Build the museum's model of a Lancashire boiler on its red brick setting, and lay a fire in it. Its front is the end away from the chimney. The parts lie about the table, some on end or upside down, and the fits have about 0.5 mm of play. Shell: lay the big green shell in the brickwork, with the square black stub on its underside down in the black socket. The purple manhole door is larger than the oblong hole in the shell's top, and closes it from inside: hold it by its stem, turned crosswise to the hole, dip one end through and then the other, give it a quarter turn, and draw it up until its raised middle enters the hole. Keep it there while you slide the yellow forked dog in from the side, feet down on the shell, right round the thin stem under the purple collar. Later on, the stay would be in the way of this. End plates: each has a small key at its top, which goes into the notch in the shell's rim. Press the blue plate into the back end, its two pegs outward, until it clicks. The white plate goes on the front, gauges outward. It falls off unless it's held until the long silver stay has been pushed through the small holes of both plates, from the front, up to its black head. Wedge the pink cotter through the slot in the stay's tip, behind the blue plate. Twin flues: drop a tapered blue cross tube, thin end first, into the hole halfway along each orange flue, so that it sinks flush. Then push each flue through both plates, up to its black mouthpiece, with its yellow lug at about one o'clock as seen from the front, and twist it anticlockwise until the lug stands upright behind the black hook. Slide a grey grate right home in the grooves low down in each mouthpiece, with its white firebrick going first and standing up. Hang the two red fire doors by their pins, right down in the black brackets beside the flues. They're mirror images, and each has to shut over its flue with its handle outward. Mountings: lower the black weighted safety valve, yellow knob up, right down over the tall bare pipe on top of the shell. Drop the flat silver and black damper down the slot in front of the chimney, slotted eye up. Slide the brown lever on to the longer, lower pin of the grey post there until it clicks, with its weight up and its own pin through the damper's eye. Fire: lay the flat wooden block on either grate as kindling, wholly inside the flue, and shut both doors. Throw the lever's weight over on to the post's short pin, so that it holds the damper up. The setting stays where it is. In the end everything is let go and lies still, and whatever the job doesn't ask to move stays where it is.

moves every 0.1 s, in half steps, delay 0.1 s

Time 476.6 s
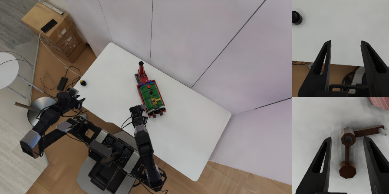C575 R492826294507596527596500474039 L397767317530574560589502454038

R503520500
R502514499
R503508498
R503504498
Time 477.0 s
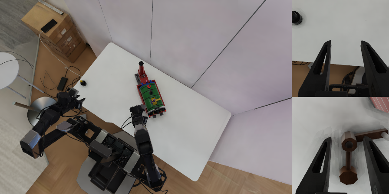C575 R492828294507596526596500473039 L397767317530574560589502454038

R502502499
hold
R500502497
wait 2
R502502499500498500461
R502502499500498500461
R502502499500500500475
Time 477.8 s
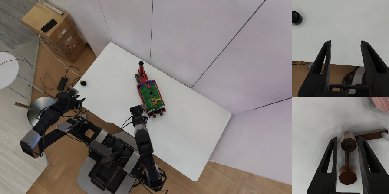C575 R492828294506596526597501474021 L397767317530574560589502454038

R500500500500500500484
R500500500500500500484
R500500500500500500484
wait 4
R495476504502500503490 L508502501502510506500
R492454509505500506490 L518502501504522512500
R466430525514500522490 L532502499508538521500
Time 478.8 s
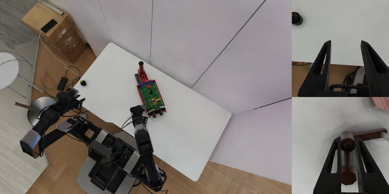C575 R492828293506597525597501474018 L398767317531575559587504450038

R442414546523500538490 L539498499513548528500
R428406548526496545490 L546498496518556531500
R427406546526494548490 L550498493521560532500
R428400541524492549490 L553498488521562532500
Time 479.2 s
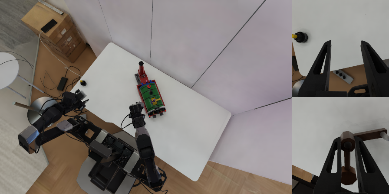C575 R480813299480591536593529478018 L405768317535576555562526426038

R430396537524490549490 L554498485520560530500
R433390527524488547490 L554498482521560529500
R435388520524486547490 L555498480524560529500
R443386510524484542490 L554498475524560529500
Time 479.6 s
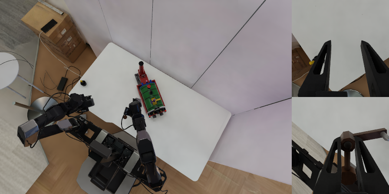C575 R466795305449574544579561491018 L414767314541576551519547414038

R451388504522482541490 L556500471526560528500
R464416499517484530490 L553500468527560527500
R479444498511490519490 L553500464526562525500
R489472498504494509490 L553498461528560524500
